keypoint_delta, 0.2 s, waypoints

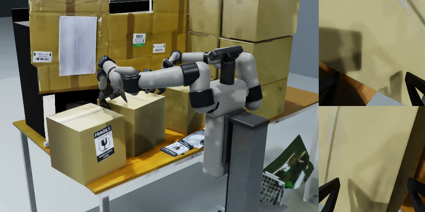R -51 626 1906, -60 75 -28, 29 54 79, 90. L -205 628 1746, 43 83 35, 89 -45 -3, 89. Camera 885, 0 34 94, 100 0 0

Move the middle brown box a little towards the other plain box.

R487505488503499500497497492 L511506510507495498500502500
